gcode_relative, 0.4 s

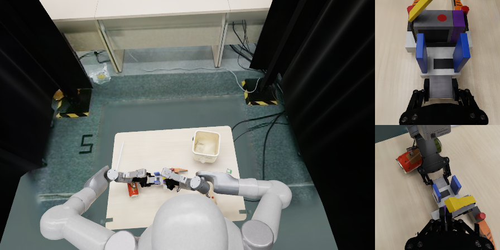R 317 113 141, 29 70 -66, 92 -40 -2, 2. L 351 213 27, 2 -77 -64, -100 -2 1, 36. Camera 48 -8 1299, 46 -1 -89, -6 -100 -2

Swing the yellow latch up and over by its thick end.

T1 G91 G1 X48.1 Y1.5 Z24.7 A0.0 B-0.3 C-0.2 S2.9
T2 G91 G1 X0.0 Y0.0 Z0.0 A0.0 B0.0 C0.0 S0.0
